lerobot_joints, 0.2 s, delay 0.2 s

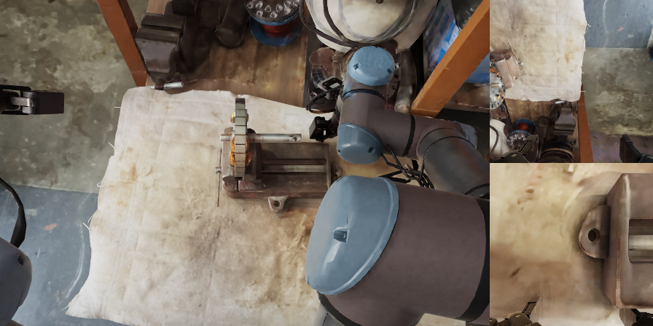R joints 85 -64 110 -135 -90 -11, 567 -174 5, 0 0 -100, -11 99 0, 87. L joints 73 -127 111 -103 -82 -15, 371 322 438, 51 -1 -86, -1 100 -2, 88. Camera 75 -14 1010, 38 5 -92, 12 -99 0
{"right_j1.pos": 85.1, "right_j2.pos": -63.8, "right_j3.pos": 109.8, "right_j4.pos": -135.5, "right_j5.pos": -90.2, "right_j6.pos": -10.6, "right_grip.pos": 100, "left_j1.pos": 73.1, "left_j2.pos": -127.1, "left_j3.pos": 111.3, "left_j4.pos": -103.3, "left_j5.pos": -82.3, "left_j6.pos": -15.1, "left_grip.pos": 100}

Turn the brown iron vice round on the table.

{"right_j1.pos": 84.0, "right_j2.pos": -66.6, "right_j3.pos": 114.2, "right_j4.pos": -137.2, "right_j5.pos": -90.1, "right_j6.pos": -6.8, "right_grip.pos": 100, "left_j1.pos": 73.1, "left_j2.pos": -127.1, "left_j3.pos": 111.3, "left_j4.pos": -103.3, "left_j5.pos": -82.3, "left_j6.pos": -15.1, "left_grip.pos": 100}
